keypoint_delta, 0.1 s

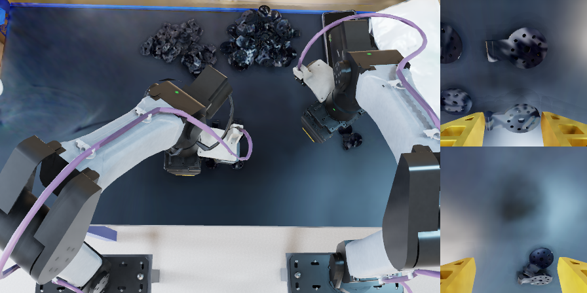R 208 804 288, 0 100 7, 80 -4 59, 61. L -65 825 226, -1 100 2, -3 2 -100, 40. Camera 854, 0 96 28, 100 0 0

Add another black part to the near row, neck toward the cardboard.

R539492474508501486494498515 L501514499501498507498500483
